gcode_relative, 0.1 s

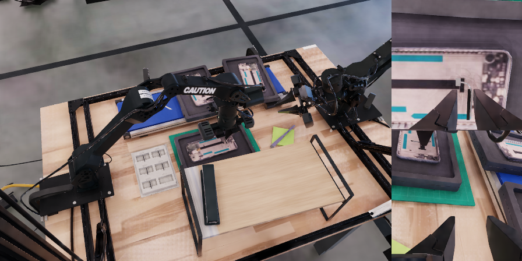R 37 -217 100, 28 85 -45, 94 -15 30, 23. L 13 -5 47, 0 1 -100, 1 -100 -1, 11. Camera -526 279 894, 57 -19 -80, -32 -95 0

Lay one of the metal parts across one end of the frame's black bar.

T1 G91 G1 X0.0 Y0.0 Z0.0 A0.0 B0.0 C0.0 S22.2
T2 G91 G1 X-0.2 Y-0.4 Z-1.8 A0.0 B0.0 C0.0 S0.0
